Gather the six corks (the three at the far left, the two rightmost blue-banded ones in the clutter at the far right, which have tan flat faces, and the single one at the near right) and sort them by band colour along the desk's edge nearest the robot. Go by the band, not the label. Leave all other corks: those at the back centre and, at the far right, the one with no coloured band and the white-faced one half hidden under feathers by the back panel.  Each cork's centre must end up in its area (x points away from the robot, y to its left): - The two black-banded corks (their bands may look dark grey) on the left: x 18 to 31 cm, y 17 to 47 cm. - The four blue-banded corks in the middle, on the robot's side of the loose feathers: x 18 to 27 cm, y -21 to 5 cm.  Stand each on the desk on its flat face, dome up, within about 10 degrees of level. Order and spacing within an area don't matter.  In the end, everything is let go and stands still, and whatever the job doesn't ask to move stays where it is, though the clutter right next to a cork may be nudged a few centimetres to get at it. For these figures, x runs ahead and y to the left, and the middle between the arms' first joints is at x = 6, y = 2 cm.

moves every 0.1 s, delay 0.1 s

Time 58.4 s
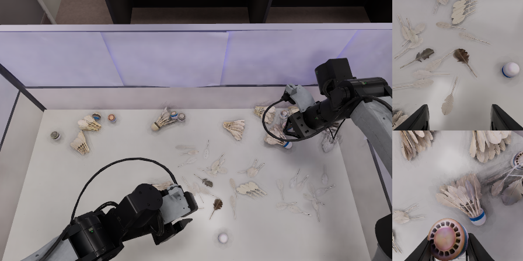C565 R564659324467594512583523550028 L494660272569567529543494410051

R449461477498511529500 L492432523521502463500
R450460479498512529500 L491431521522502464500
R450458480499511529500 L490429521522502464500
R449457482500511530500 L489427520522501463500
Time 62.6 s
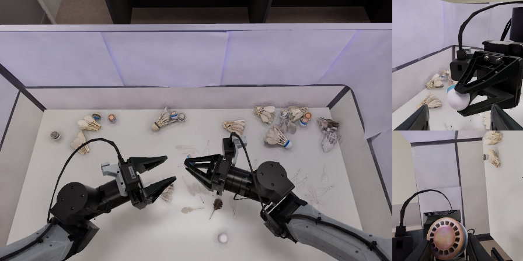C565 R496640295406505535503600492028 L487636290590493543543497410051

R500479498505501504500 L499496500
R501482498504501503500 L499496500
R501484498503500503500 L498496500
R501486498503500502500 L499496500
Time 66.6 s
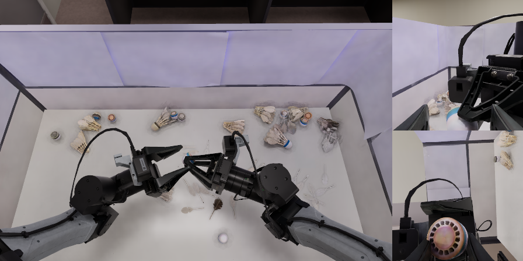C565 R496635295407501536499600496028 L496631295590478537538500407051

L504515502496500502500
L504516502496500502500
L504516502496500502500
L504515502496500502500
L504515502496500502500
L504515502496500502500
L504515501496500502500
L504515501496500502500
L503514501497499502500
L503511501497499502500
L503511501
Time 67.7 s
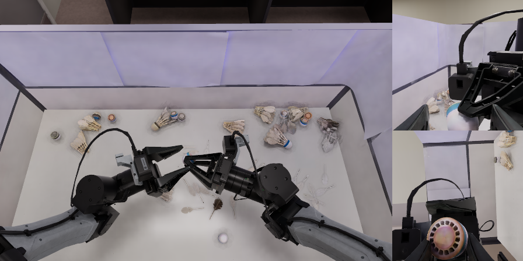C565 R496635295407501536499600496028 L496632295590478537538500407051

L503511501497499501500
L503511501
L503511501
L503511501497499502500
L503511501
L502510501
L502509501
L502509501
L502509501
L502509501
L502509500
L502509501
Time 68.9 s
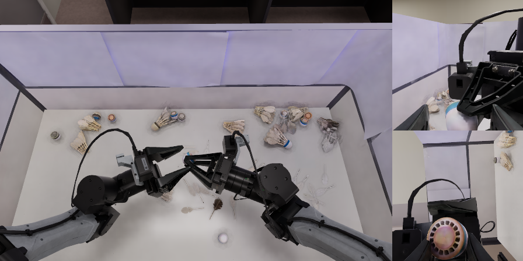C565 R496635295407501536499600496028 L496632295590479538538499408051

L502509500
L502509500
L502509500
L501509500
L501509500
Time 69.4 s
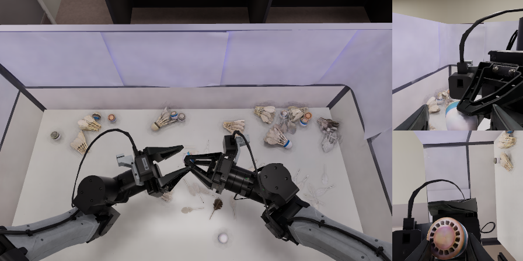C565 R496635295407501537499600496028 L496632296590479538539499408051

L501508500
L500505500
L499503500
L499502500
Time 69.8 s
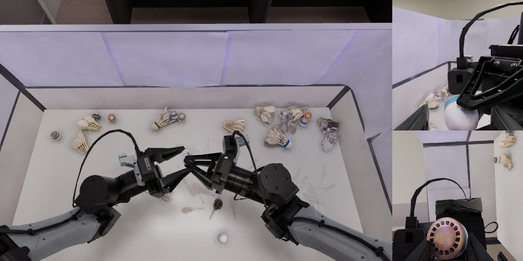C565 R496635295407501536499600495028 L497634296590481538539498408051

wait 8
L499501500500500500495
L499501500500500500495
L499501499500500500490
L499501500500500500490
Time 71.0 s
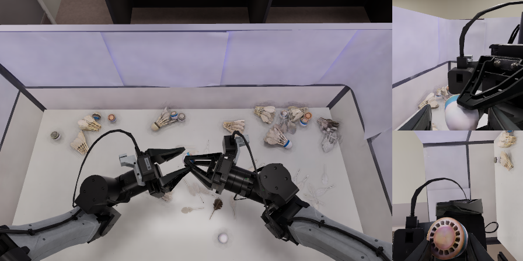C565 R496635295407501536499600495028 L497634296590481538539498408043

L499501500500500500490
L499501500501500500490
L499501500501500500490
L499501500501500500490
